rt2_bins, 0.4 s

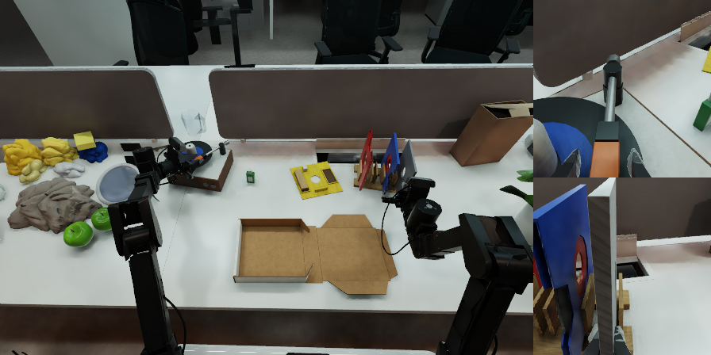R 518 -358 108, 97 -19 -14, -19 -98 0, 6. L 637 357 116, 68 -69 -24, -71 -70 0, 29. Camera -66 76 819, 66 3 -75, 2 -100 -2

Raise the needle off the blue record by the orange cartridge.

0 87 137 135 128 128 128 255 128 128 128 128 128 128 165
